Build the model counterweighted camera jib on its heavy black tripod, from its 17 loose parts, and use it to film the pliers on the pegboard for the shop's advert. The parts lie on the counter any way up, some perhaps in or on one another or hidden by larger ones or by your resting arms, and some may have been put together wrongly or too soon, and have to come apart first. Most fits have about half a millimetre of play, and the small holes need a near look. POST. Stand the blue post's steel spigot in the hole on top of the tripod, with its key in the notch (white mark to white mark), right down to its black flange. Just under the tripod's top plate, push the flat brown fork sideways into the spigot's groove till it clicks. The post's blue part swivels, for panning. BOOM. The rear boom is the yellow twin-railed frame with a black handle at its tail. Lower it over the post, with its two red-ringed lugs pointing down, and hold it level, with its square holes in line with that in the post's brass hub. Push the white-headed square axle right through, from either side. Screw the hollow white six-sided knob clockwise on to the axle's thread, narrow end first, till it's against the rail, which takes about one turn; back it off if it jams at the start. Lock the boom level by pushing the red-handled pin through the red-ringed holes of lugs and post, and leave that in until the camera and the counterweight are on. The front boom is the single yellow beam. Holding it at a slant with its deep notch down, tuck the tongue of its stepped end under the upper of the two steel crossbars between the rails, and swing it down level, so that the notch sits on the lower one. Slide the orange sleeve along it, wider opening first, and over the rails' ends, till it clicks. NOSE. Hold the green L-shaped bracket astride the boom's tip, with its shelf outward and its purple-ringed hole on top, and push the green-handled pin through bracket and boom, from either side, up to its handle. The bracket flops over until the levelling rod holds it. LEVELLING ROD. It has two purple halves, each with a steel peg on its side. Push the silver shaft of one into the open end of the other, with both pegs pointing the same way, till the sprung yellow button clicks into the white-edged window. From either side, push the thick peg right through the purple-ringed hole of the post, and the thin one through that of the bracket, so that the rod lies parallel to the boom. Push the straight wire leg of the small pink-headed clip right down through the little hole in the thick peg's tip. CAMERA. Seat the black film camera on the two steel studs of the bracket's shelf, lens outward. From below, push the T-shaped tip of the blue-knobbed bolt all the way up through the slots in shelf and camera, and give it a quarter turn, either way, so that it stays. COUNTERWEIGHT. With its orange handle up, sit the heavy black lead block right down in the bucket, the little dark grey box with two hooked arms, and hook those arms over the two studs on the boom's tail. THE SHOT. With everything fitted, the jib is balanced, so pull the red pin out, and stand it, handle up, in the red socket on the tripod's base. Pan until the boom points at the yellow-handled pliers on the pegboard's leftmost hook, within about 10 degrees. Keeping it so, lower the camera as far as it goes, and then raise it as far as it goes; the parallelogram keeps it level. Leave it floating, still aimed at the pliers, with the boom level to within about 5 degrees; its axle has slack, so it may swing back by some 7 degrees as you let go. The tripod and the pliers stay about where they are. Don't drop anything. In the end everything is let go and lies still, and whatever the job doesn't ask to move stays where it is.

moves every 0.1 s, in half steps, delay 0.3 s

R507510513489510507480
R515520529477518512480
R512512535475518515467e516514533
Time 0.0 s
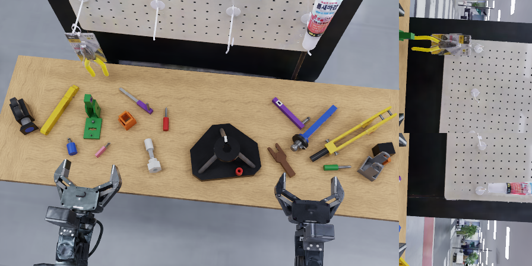C569 R562719317510494599599497490107e545711179 L438718325514494599599494486107e426706186

R514510535475520515478e517518542
R514510537475520513468
R514512541475520515478
R517514544475520515467e515522583
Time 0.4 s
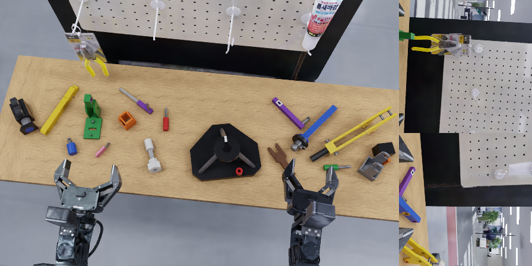C569 R565725322523513597597504477076e546713184 L438718325514494599599494486107e426706186

R519516548475520513477e522518592
R522520554475520513487
R524524558475522513500
R525528562475522513500e520498613
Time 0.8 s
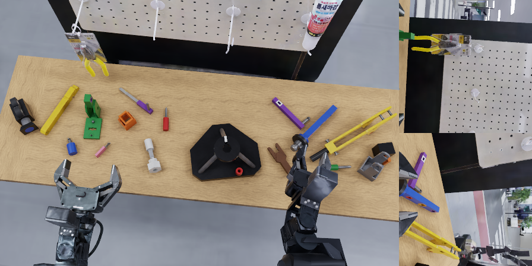C569 R569730330535535587591507460038e547717198 L438718325514494599599494486107e426706186

R525530564475520513500e524488612
R521518542485512508500
R518516540487512507500
R517528542481514510500
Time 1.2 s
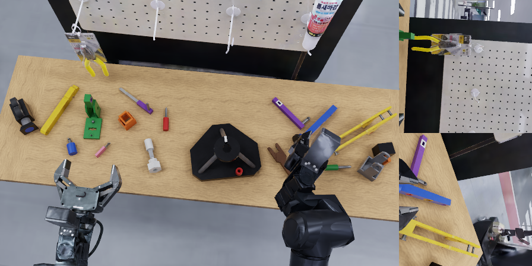C569 R573737341543555572583507445030e550718219 L438718325514494599599494486107e426706186

R517522546485512508500
R513512525492508505500
R508510519492506505500
R508512521490508505500e526482537
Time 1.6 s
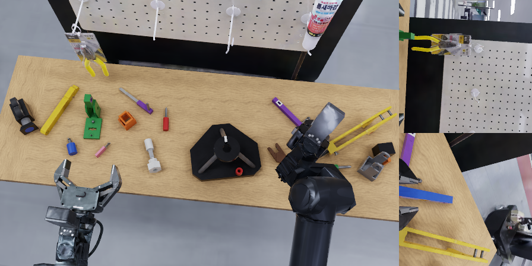C569 R576741349545566560577505437030e552714235 L438718325514494599599494486107e426706186

R509510523492508505500e532482537
R510510517492504501500
R503508514494504501500
R503506514494504503500
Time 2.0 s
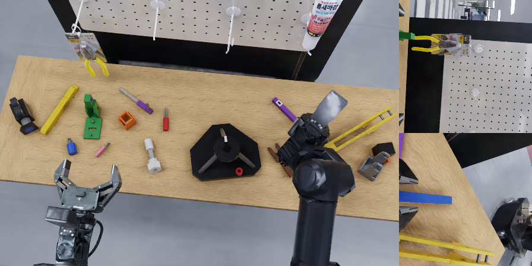C569 R578744354546571553573504432030e554711243 L438718325514494599599494486107e426706186

R505508513494504503500e528484521
R507506513494504503500e536484520
R509506509496502500500
R501502506
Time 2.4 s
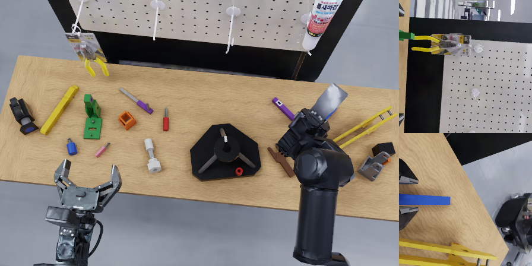C569 R579746357546574549571502430030e556708248 L438718325514494599599494486107e426706186

hold
hold
hold
R517516508
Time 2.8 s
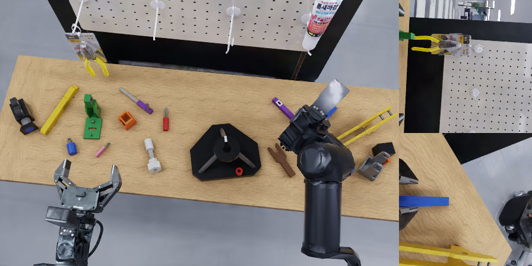C569 R580747358546576547570502429030e560706250 L438718325514494599599494486107e426706186

R532534517502502500500
R530534515
R518528514e530484515
R511520513e532482513
R515518508
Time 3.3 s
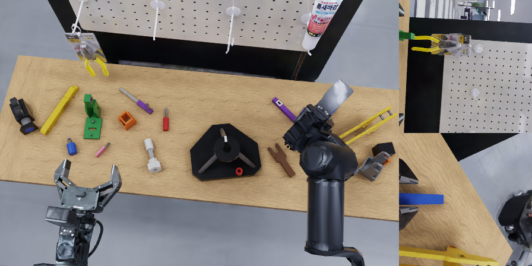C569 R584751360546575547569503428030e562705252 L438718325514494599599494486107e426706186

R501510506498498500469
R502502502498500500469
R500500500500500500482
R500502498500500500484
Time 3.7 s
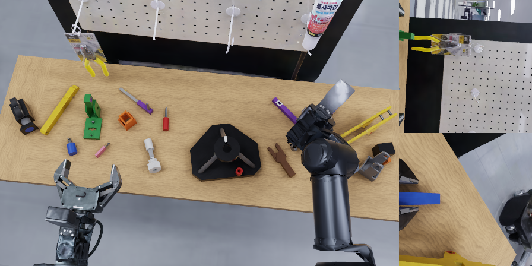C569 R586755363546575547569503428024e566703254 L438718325514494599599494486107e426706186

R500500498500500500484
R500500500500500500484
R500492500
R500482498
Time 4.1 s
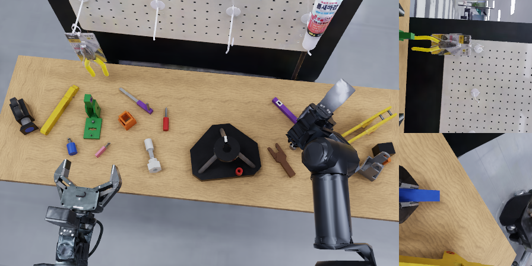C569 R586755363546576547569502428016e566702254 L438718325514494599599494486107e426706186

R500470500
R502466502e524492499
R502456502e528490501
R502444504
R497462506
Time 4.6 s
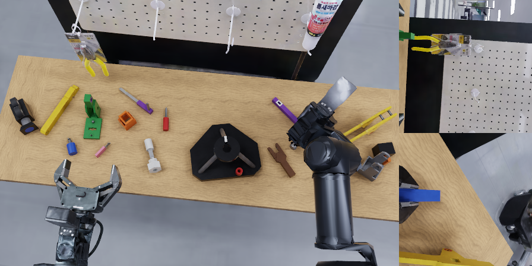C569 R586751363545576546569503428016e567702254 L438718325514494599599494486107e426706186

R500484504
hold
hold
hold
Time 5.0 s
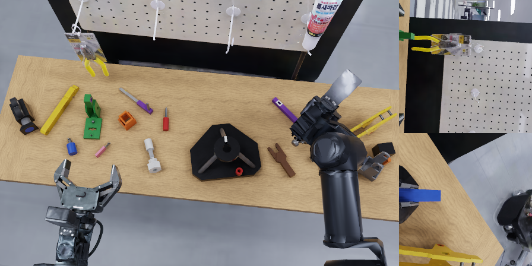C569 R586744363546576547569502428016e570701255 L438718325514494599599494486107e426706186

hold
hold
hold
hold
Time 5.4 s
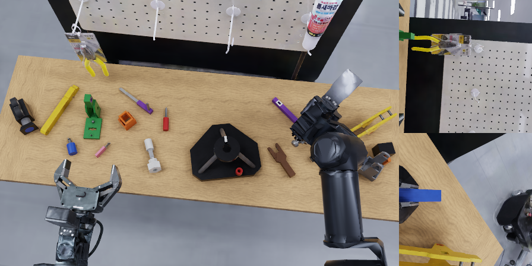C569 R586744363546576547569502428016e570701255 L438718325514494599599494486107e426706186

hold
hold
hold
hold
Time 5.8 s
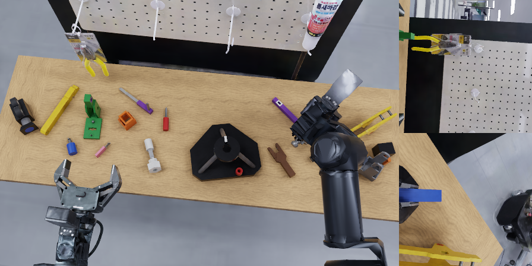C569 R586744363546576547569502428016e570701255 L438718325514494599599494486107e426706186

hold
hold
hold
hold
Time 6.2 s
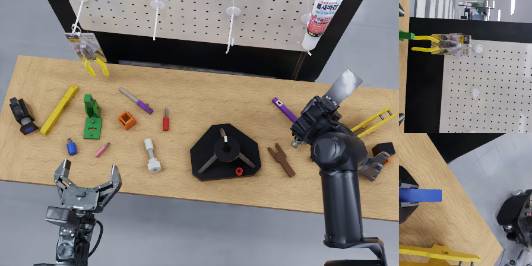C569 R586744363546576547569502428016e570701255 L438718325514494599599494486107e426706186

hold
hold
hold
hold
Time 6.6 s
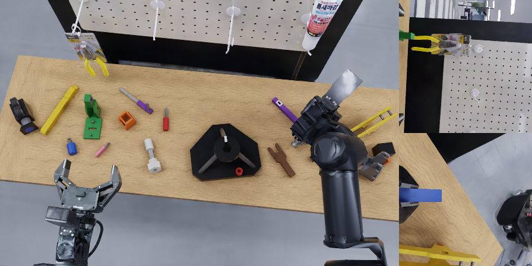C569 R586744363546576547569502428016e570701255 L438718325514494599599494486107e426706186

hold
hold
hold
hold
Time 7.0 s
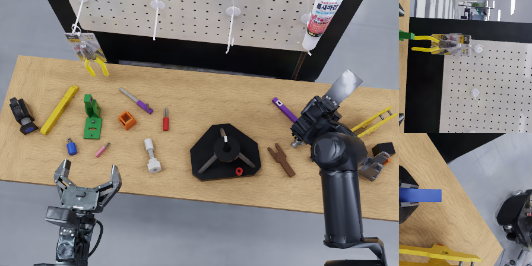C569 R586744363546576547569502428016e570701255 L438718325514494599599494486107e426706186

hold
hold
hold
hold
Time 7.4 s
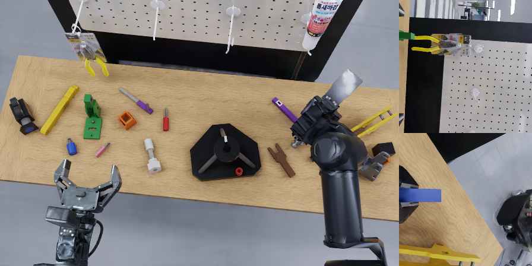C569 R586744363546576547569502428016e570701255 L438718325514494599599494486107e426706186

hold
R479486488511490505490 L514478502511502513471
R457470478521478510490 L527454505521506524471
R449464471523474512490 L533448509523508526460e442502526
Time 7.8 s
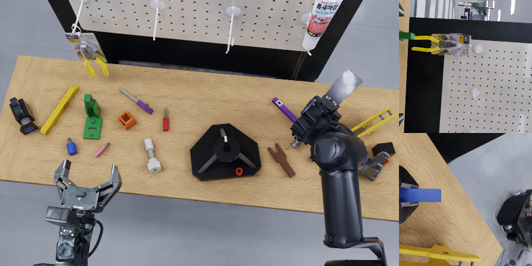C569 R586744363546576547569502428016e571701253 L438718325514494599599494486107e425706187

R449462473525474511490 L533446509525508526464e429500532
R447460473525474511490 L539452504525512526460
R449462471523474512490e533512436 L536454500527510523471
R449460473525474511490e532506440 L533454492529508523485e445496534
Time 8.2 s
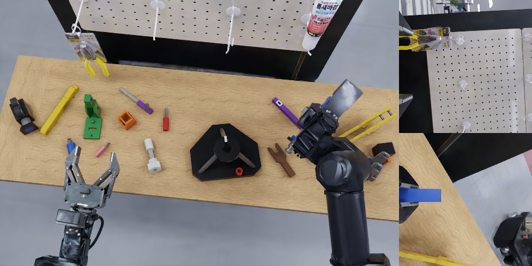C569 R578737359532571563579517441016e575706243 L442709326518482597598512484066e420707190

R447462473525474509490 L533454488528510521495e437492535
R445464472523474512490 L536460482531514523500
R449462473523474512490 L530464481532512519500
R449462473525474511490 L521478488530512519500
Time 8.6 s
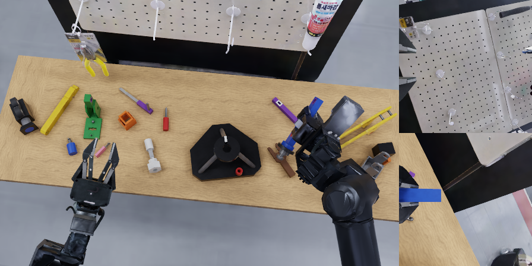C569 R566729354512559580586534462016e581709230 L449699325529467590593533482032e411707196

R449462473525476511490 L518484496530512519500e471502549
R451462471523476512490 L521486508528512521500e474504559
R449462473523474512490 L532486515527514525500
R451462473523474512490 L534482515527514525500
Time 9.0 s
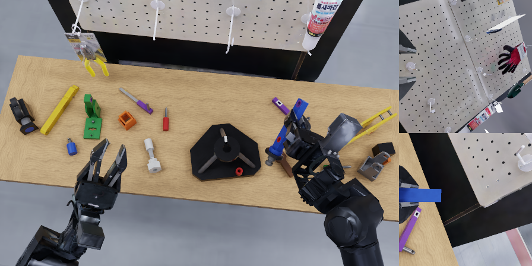C569 R555720349490543590588546487016e584709220 L455692321542453577585550484031e406707203

R449462473523476512490 L535480510527514523500
R451462473525476511490 L535478506527514523500
R447462471525474511490 L532478503527514523500
R447466471523474512490 L526480499529514523500
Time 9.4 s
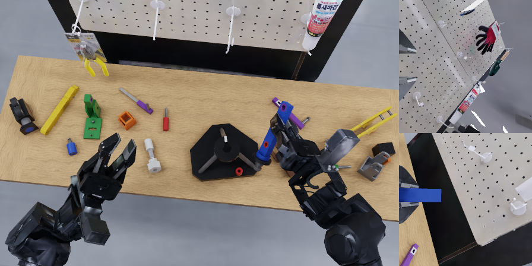C569 R545713344471527592584553510016e587708213 L461690322557448564575565486031e402708214

R447462471523474512490 L524484499529514523500
R447464473523474512490 L520484498529514523500
R447466473523476512490 L518484496529514523500
R447466473523476512490 L513488495529512523500
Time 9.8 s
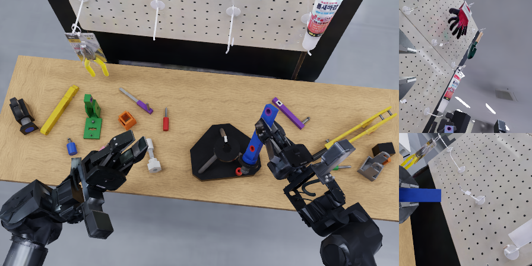C569 R533703337450504587573556539016e587708209 L469687321573449545559580495031e399707226

R447462473524474514490 L512488495530512521500
R449460475524474514490 L508488495530512521500
R447460475523474512490 L506488497530512521500
R447462475523474512490 L504490496530514521500
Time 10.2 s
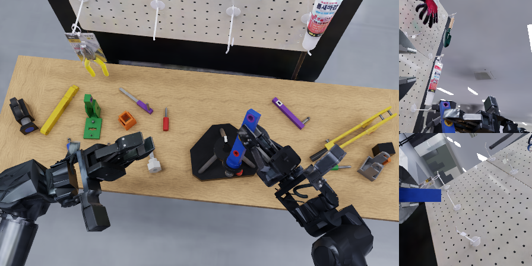C569 R522695331435484574559552562016e585709209 L473685319585455526545589507031e396704236

R447460475524474514490 L504492496530514521500
R447460475524474514490 L502492498532512519500
R447460475525476511490 L502494496532514519500
R468478487515486506490 L504492496532514519500e478462541
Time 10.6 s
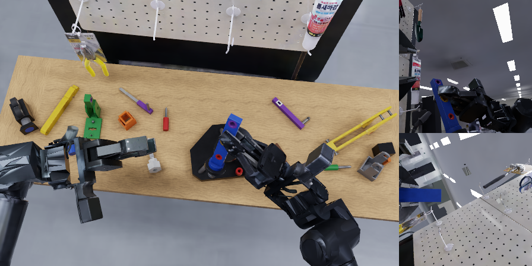C569 R511686325424466556540544581016e582711214 L475684317593465509532592523031e394701245

R490494499 L504492498532514519500e474458541
L506498497530516521500
Re490504497 L508496501530516519500
Re490504497 L512494503532516519500
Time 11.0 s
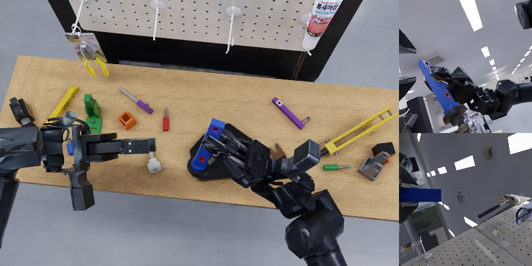C569 R503680321420455540526535590016e578712219 L475684316597478493523588541031e392695253

L512494503532516519500
L515494504532518517500
L517494508532518517500
L521492510532516517500e500458542
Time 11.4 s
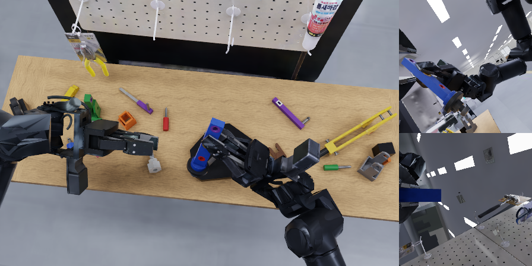C569 R503680321420455540525535590016e577713219 L477685317598496478516580558031e390688261

L521488510532516517500
L521490512532518519500
L526488513532518517500
L530484513532520515500
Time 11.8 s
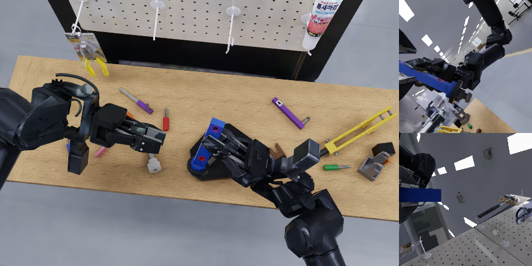C569 R503680321420455540525535590016e577713219 L480685318594514468515567573031e391681269

L532484513532520515500
L530484515532520515500
L526484515530520515500
L525494505519514510500
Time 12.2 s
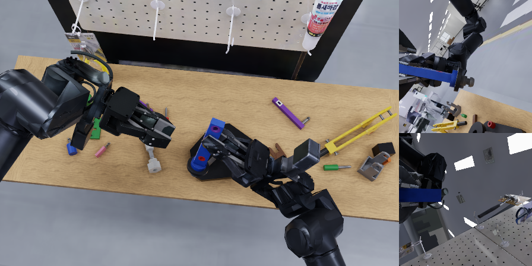C569 R503680321420455540525535590016e577713219 L485684321586533461518551584031e394674278

L524502495511508505500e506474515
L519508492504504504500e499480508
L510508497504502504500
L512506497504504504500
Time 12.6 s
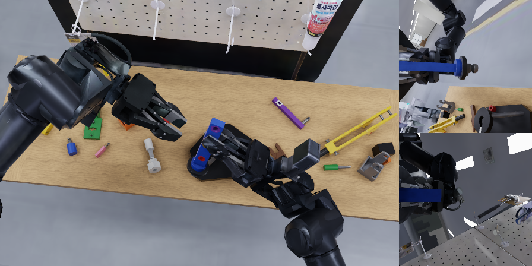C569 R503680321420455540525535590016e577713219 L490682323578547459524538589031e398668284

L513508495504504504500
L513504495
L512506495502502502500
L508504497e498488504
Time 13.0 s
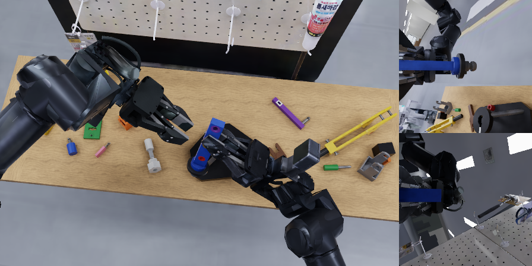C569 R503680321420455540525535590016e577713219 L493684322576550459525536590031e398666285

L504502498e496488502
hold
hold
hold
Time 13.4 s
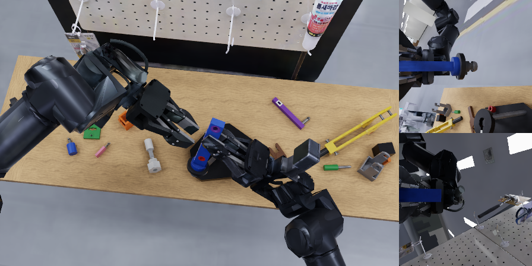C569 R503680321420455540525535590016e577713219 L495685321575551458526535590031e399665286

hold
L506506495503506514500
L513512491509510529500
L523508488509510523500
L523506486505508512500
L517512488501504508500
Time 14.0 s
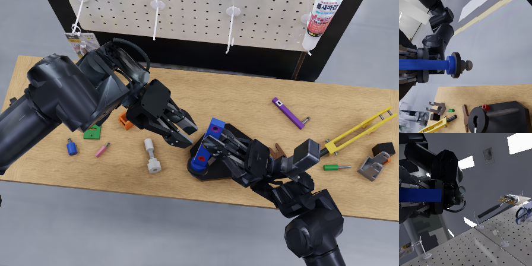C569 R503680321420455540525535590016e577713219 L495687321570558458525536590031e400663287

L513510491501502506500e509482509
L509506493e503482506
L506506497
L508508495
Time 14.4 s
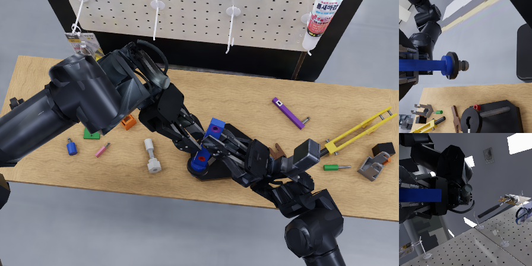C569 R503680321420455540525535590016e577713219 L498688319563565457526535590031e405660290

L509510491
L509510489
L505506493500502502470
L504502496500502502470
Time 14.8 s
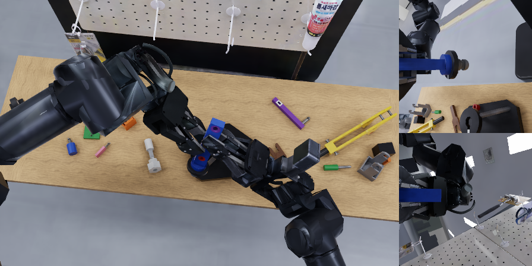C569 R503680321420455540525535590016e577713219 L500690318562566457525535590031e405658291

L504500498500502500482
L502500498500500500485
L502500498500500500485
L502500498500500500485
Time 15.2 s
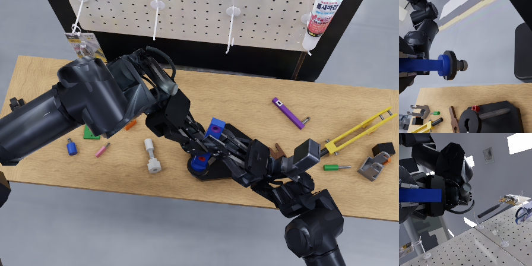C569 R503680321420455540526535590016e577713219 L501691317561566457525535590017e406658291

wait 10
R500500500500500500514
R500500500500500500511
R500500500500500500508
hold
hold
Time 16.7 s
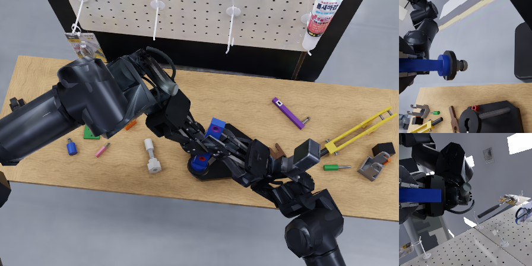C569 R503680321420455540525535590021e577713219 L501691317561567457525535590017e406658291

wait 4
R508506497
R515510492
R523516491
R525516489
R517510494
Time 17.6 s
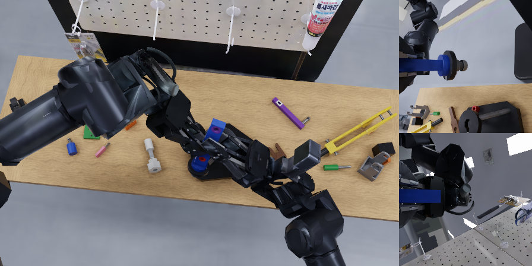C569 R503680321420454539525534591026e577713219 L501691317561566457525535590017e406658291

R516508496
R515508494
R515510494
R515510494
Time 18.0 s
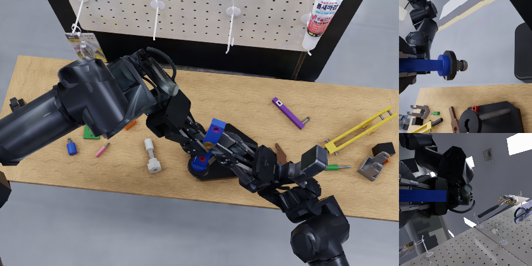C569 R507683319420455540525535590026e579712216 L501691317561566457525535590017e406658291

R516508496
R516510496
R513508495
R510506497
